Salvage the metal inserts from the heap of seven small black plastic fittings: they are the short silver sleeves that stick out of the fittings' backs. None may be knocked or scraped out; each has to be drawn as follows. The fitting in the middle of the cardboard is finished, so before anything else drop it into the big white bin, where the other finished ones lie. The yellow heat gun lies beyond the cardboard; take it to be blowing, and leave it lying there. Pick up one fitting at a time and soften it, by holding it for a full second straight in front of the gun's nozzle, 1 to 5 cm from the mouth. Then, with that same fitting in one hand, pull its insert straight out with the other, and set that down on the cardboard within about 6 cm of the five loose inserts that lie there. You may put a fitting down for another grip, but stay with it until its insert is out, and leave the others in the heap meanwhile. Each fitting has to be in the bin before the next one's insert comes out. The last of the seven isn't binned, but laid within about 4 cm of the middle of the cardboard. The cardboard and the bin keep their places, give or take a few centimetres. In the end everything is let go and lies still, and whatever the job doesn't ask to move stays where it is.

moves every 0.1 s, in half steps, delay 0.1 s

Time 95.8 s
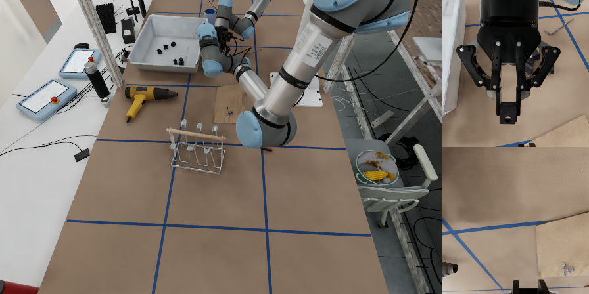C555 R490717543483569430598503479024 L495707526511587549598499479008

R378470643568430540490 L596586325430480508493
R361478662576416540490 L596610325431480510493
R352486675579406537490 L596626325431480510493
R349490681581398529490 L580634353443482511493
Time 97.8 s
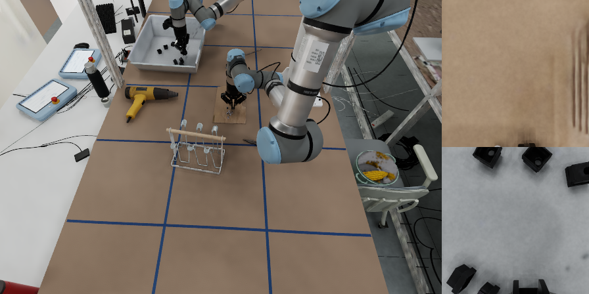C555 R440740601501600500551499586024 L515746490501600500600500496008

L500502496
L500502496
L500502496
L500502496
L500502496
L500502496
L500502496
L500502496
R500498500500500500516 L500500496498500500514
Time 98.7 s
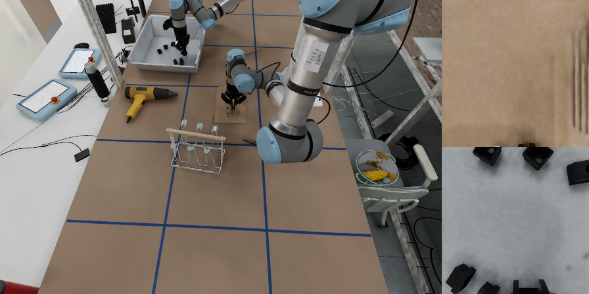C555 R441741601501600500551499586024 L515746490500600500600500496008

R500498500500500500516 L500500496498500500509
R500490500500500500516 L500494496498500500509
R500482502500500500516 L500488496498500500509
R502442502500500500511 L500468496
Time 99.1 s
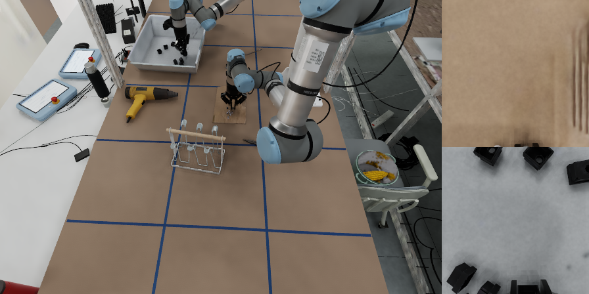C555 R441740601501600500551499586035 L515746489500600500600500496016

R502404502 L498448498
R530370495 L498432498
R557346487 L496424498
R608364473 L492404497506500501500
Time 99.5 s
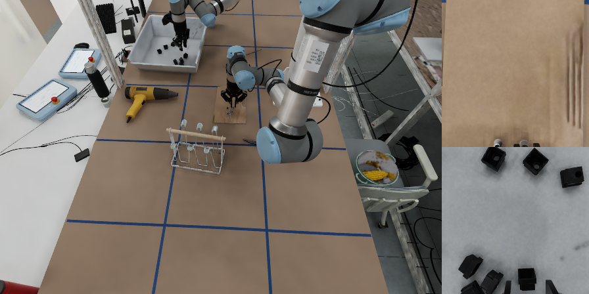C555 R442731600501600500551499586040 L516741490500600500600500496016

R649388461 L486388495512500501500
R684426450 L465372493530500499500
R708458442 L447360490546500498500
R720478439 L429352490564500499507
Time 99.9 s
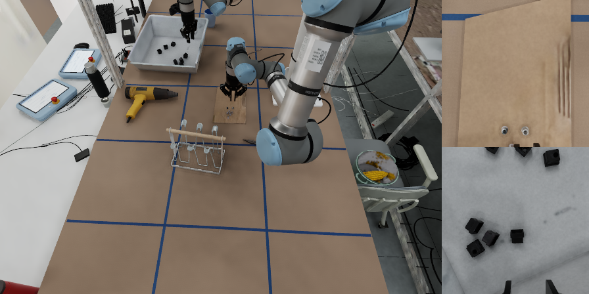C555 R457716596501600500551499586040 L514729489500600505600500496016

R726490439 L417346489576500498507
R727496437 L410344485582500497507
R727498437 L408344484586500497507
R727502437498498500500 L418366481576500498500
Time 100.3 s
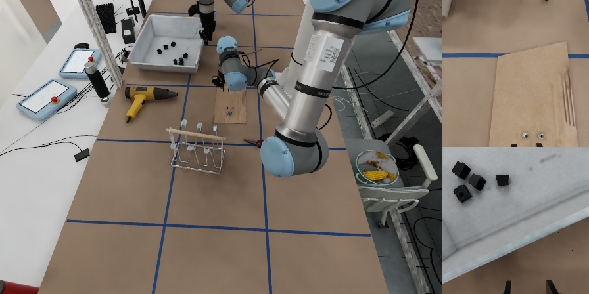C555 R484714588501600500551499586040 L504712489501594534600500496022

R727504437498496502500 L428386480568500498500
R714528440496484504500 L450422482548500498500
R700550445495472506500 L467450485532500499500
R655574457495470506500 L481472490518500500500
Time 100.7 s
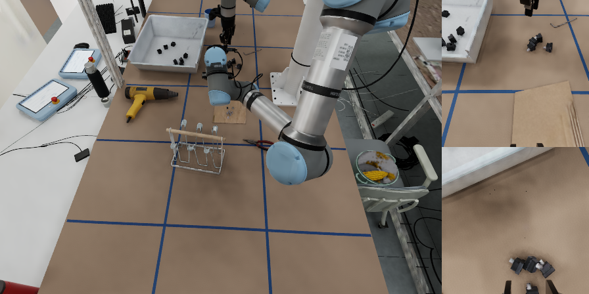C555 R511716580500600500549500587040 L495698488502580560600500497023

R616592468495470506500 L489484493508500499500
R573580480496478504500 L494492495
R541564488498486504500 L496496496
R522544496500492502500 L498496496
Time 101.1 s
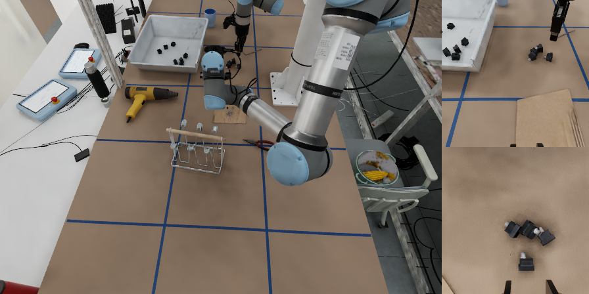C555 R526724575497600497538504592040 L494696487502577564600500496023

R510526499
R504516502
R502510502
R502506502
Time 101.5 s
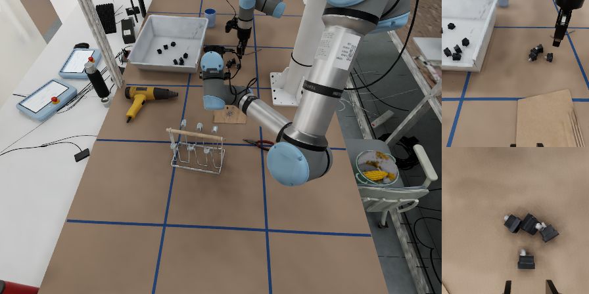C555 R528728575496600497536504593040 L493695487503576564600500497023

R502504502
hold
hold
hold
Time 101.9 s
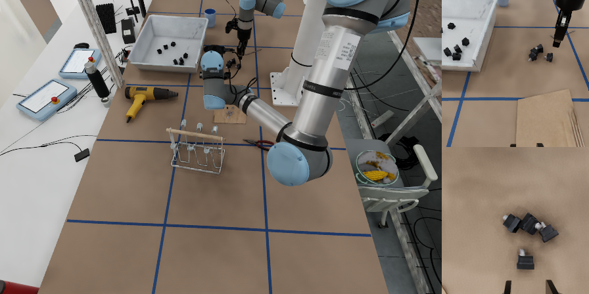C555 R528729575497600497536504593040 L493695487502577564600500497023

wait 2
R498504498
R498510498500502498500
R496534498
R496556496502502496500
R496574496
R496586496
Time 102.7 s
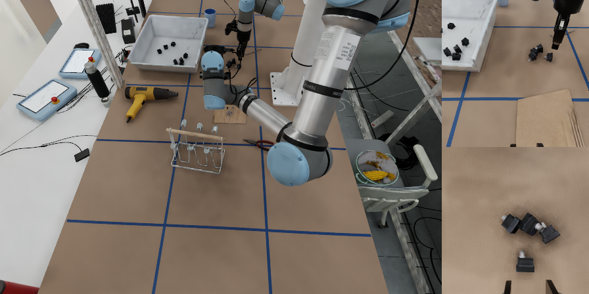C555 R528732575497600498536503593040 L494695487502577564600500496023

R498582496
R500572496
R500558496
R500544498
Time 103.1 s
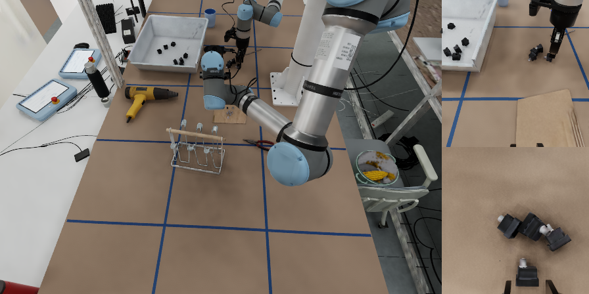C555 R528742575498600498536502593040 L494695487502577564600500496023

R500530498
R500518498
R500510498500502500460
R500506498500502500460
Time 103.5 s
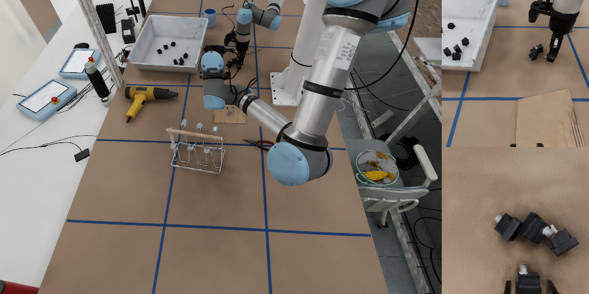C555 R528746575498600498536502593040 L494695487502577564600500497023

R500502498500500500460
hold
R500500498498500500473
R500500498500500500474
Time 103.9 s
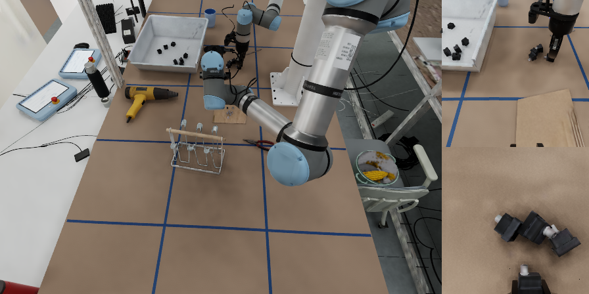C555 R528747575498600498537502593027 L494695487503577564600500496023

R500492500500500500474
R500486500
R500468502
R500450500
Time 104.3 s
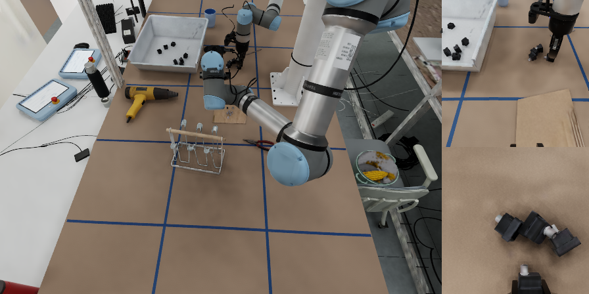C555 R528747575498600498537502593027 L494695487503577564600500496023

R498430500
R496414498
R476412482496496504490
R457414466495492506490
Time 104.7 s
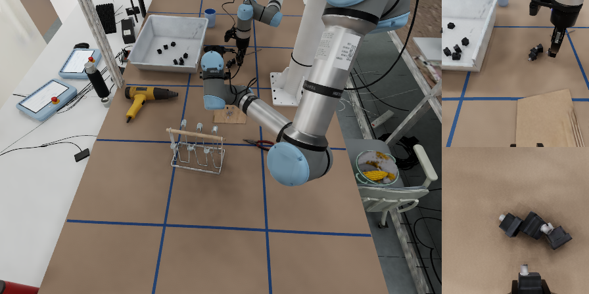C555 R528740574498600498537502593027 L494695487503577564600500497023

R418434429493484513490
R383454399490478519490
R355472374490474525490
R336484359488470529490
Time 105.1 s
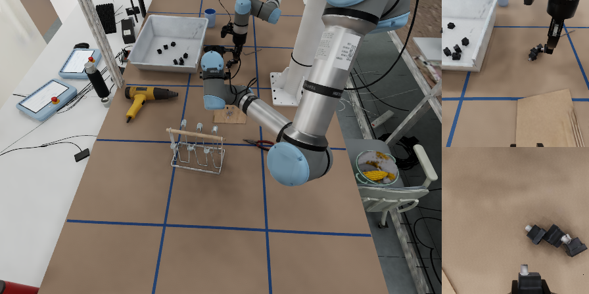C555 R520731567494600495531506595027 L494695487503577564600500497023

R325490348489468531490
R318492345489468531490
R316494341491468533490
R314494341491468533490
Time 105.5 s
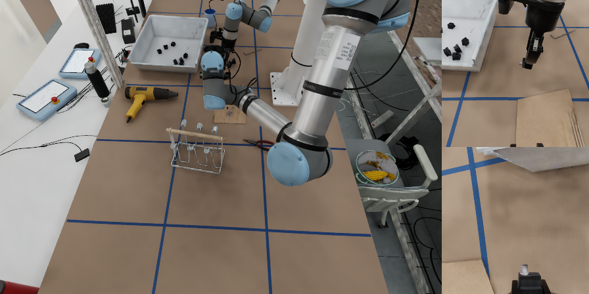C555 R500731549483598489517514597027 L494695487503577564600500497023

R314500341492472529490
R314508341494476525490
R318526343497484516490
R320544347499490510490
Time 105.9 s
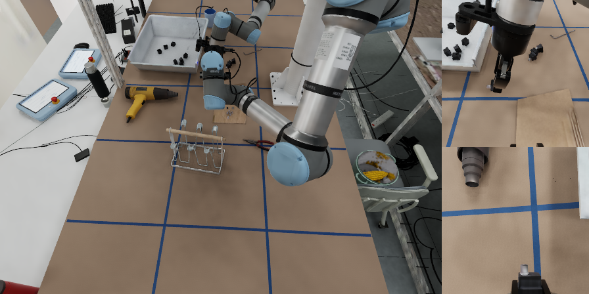C555 R478731530473595483504519598027 L494695487502577564600500497023

R340556369499494506490
R360562391
R391552427
R418540455
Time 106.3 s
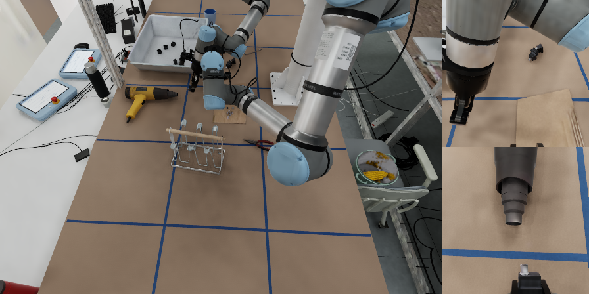C555 R458738513471594482500519598027 L494695487502577564600500497023

R446524476
R467512489
R480504496
R488500499
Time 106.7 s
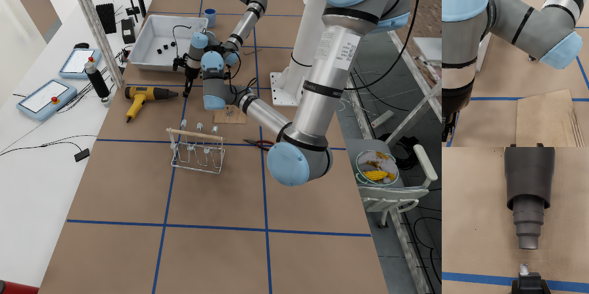C555 R451742509471594481499519598027 L494695487502577564600500497023

R492498501
R496498500
hold
hold
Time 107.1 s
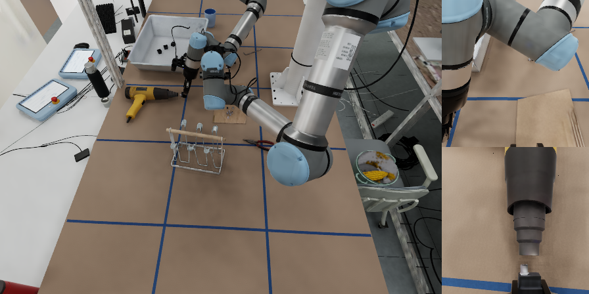C555 R449743509470594481499519598027 L494695487502577564600500497023

hold
R504498500
hold
R504502502
R502504504
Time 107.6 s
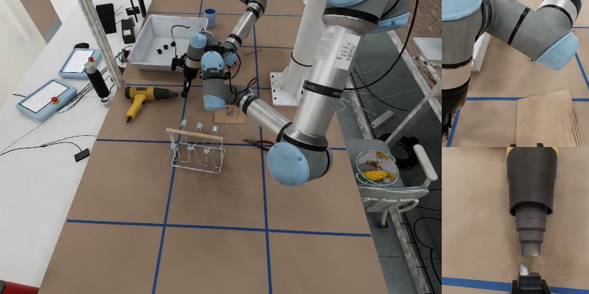C555 R449742508470594481499520598027 L494695487502577564600500497023

R502504502
R502504502
hold
hold
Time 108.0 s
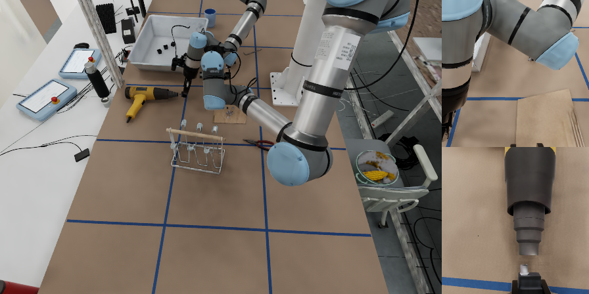C555 R450742509470594481499519598027 L494695487503577564600500497023

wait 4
R504492504
R509484507
R532448525500496500490 L500500502
R554414544498492502490
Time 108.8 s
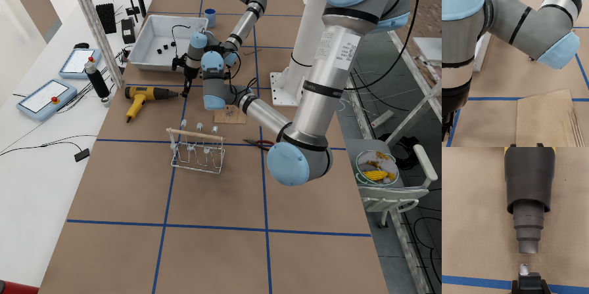C555 R450742509470594481499519598027 L494695487502577564600500497023

R584374565493470507490 L499502514500502500500
R605346581487450509490 L498504526502504500500
R620350594482426520490 L497506556502508500500
R627364602476408526490 L495512583504512500500
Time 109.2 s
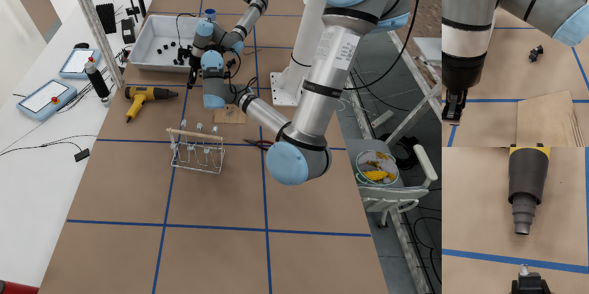C555 R459729515471593476489522597027 L493695488503576565600500496023

R633400605473396536490 L493514609504516500500
R635432605470392545490 L493516627504518500500
R633456603467392555490 L492516637506520499500
R629472600465394561490 L492516643506520498500
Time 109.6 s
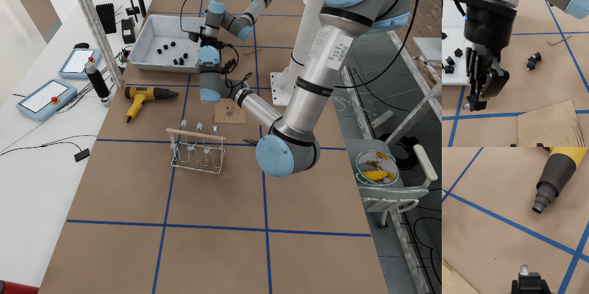C555 R475717527474585454448527581027 L492696500506575566600500490023

R611482581464398569490 L492516645506520498500
R592486565462404573490 L492514645506520498500
R562490545466420569490 L495512627506518499500
R539494529471434561490 L495512609506516499500
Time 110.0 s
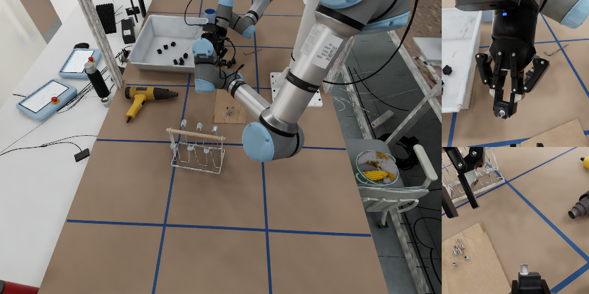C555 R488714537477569432414518547027 L491698517512573567598500482023

R522496518480456544490 L498508576504510500500
R513498509486472529490 L500506548502508500500
R504498506493486517490 L502506528
R500498504497492508490 L503504514
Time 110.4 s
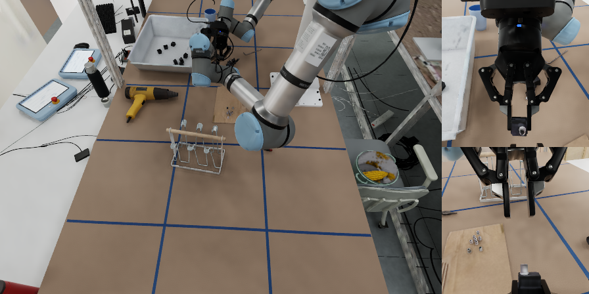C555 R492714540481558421403503526027 L490698528516572568597501477023

L502504506
L502504504
L502504502
hold
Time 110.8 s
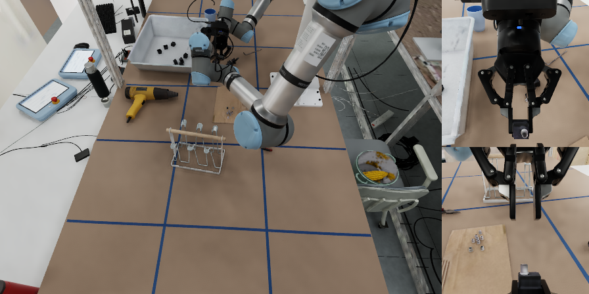C555 R492714540481556419403501523027 L490699529516572567597501476023

hold
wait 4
L500504500502498502500
L502508504502496502500
L505522516502494504500
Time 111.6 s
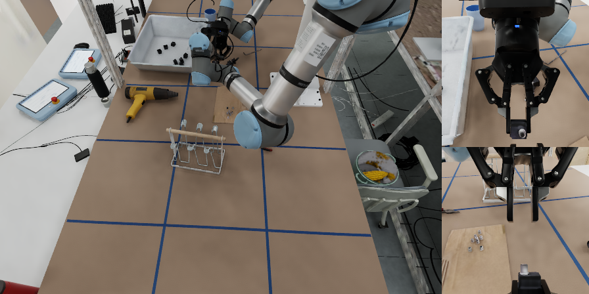C555 R492714540481556420403501523027 L491699529516572567597500476023

L508536527502492506500
L509546539500494504500
L510554545
L510548543
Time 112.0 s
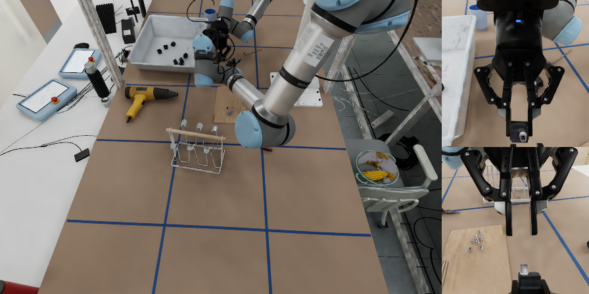C555 R492713540481556420403501523027 L492703532513572568598502478023

L507540540
L505530532
L504522524
L501512516
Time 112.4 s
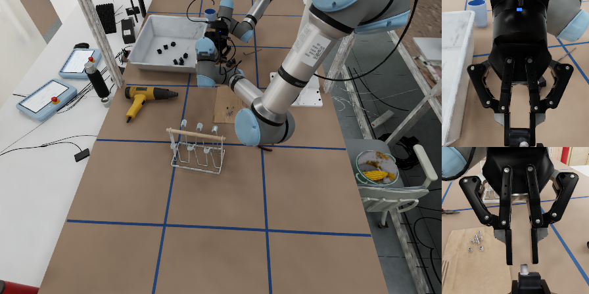C555 R492713540481556420403501523027 L493708536513572568598502479023

L501506510
L501502506502500500477
L500502504502500500477
L500500502500500500477
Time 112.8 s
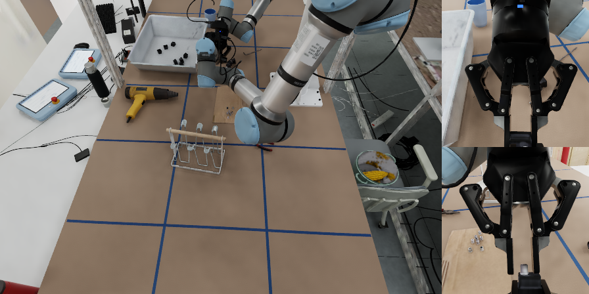C555 R492713540481556419403501523027 L493709538513572568598502479023

hold
L500500500500500502489
L500500500500500500493
L500500500500500500493
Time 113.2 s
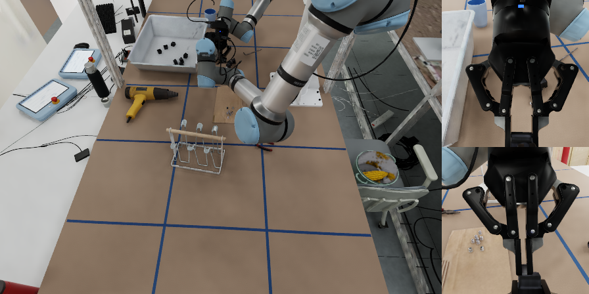C555 R492713540481556419403501523027 L493709538513572568598503479008

L500498500500500500493
hold
L500496498
L499492494
L499488490
L497482484
L496478480
L495470464498500500493
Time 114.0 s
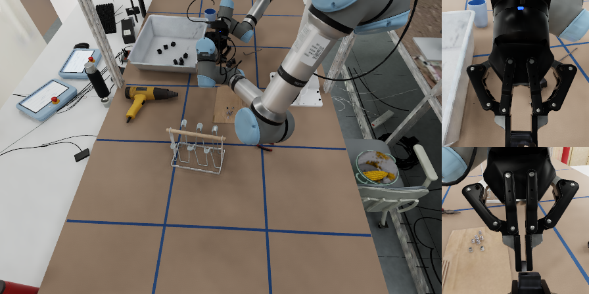C555 R492713540481556419403501523027 L493708537513572568598503479008

L492464449494498501493
R494500504502502498490 L497470422480496502493
R487498511505504494490 L506478399468494501493
R455496540518512480490 L515502368450490502493
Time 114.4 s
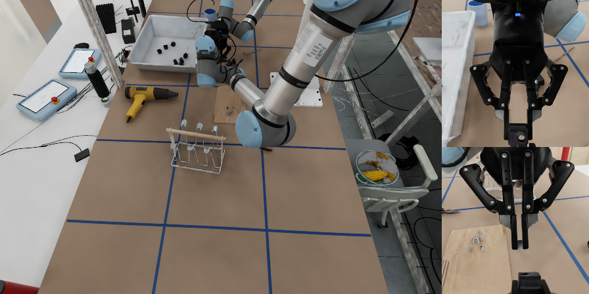C555 R492714540481557420403501523027 L493705532512574566598502480008

R427492566529522467490 L521520344436488503493
R390492602544534452490 L525556325426484504493
R362492626555544441490 L528584313420484507493
R344494646565554438490 L534612308418482507493
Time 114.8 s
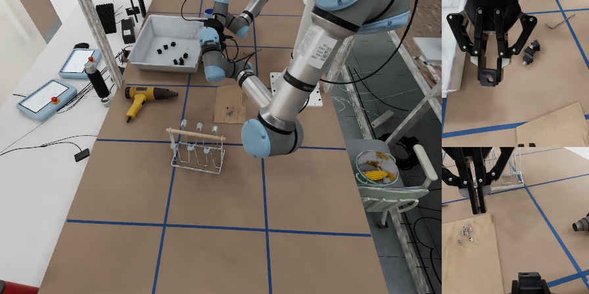C555 R484714547482568428406509532027 L495707515508588547599499484008

R335494656571562436490 L534630306418482509493
R331494663573568442490 L532640327426484508493
R329492665576574445490 L527644347436486507493
R327496667576576453490 L521640390454490506493
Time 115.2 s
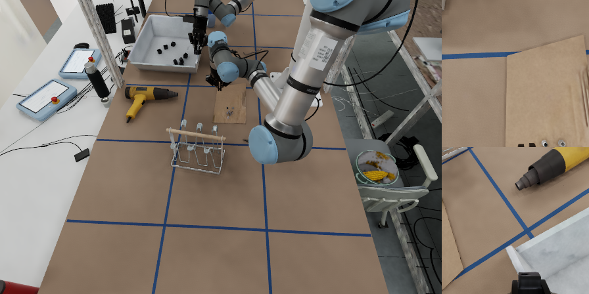C555 R464714565488589455420518557027 L498721493503599517600499492008

R327496667577576459490 L514634425470494505493
R342522654566564468490 L508616453482496504493
R357546641554552477490 L504598474490498501493
R394592605537534485490 L501574486
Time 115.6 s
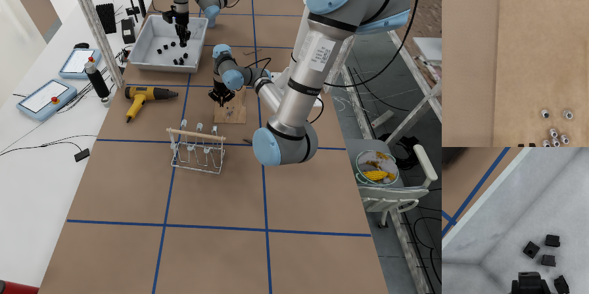C555 R443716585496599487444508583027 L500737483500600502600500495008

R426630574521522492490 L499558492
R456644544512512495490 L500542496
R476646522506506498490 L498530498
R491616507 L498520500
